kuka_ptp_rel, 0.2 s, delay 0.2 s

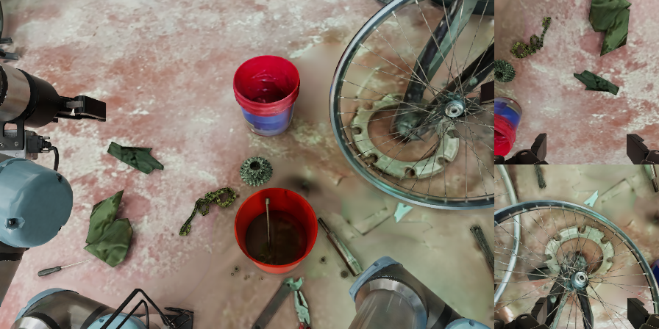R joints 44 -127 110 -95 -71 -40, 373 -377 432, 48 -2 -88, 3 100 -1, 88. L joints 72 -126 112 -103 -81 -15, 377 373 420, 47 1 -88, 0 100 2, 87. Camera 5 15 882, 49 8 -87, 2 -100 -8

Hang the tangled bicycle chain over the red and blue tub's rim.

L: PTP_REL {A1 -4.60, A2 0.24, A3 8.18, A4 -6.43, A5 -0.83, A6 0.17}
L: GRIP(87.6)
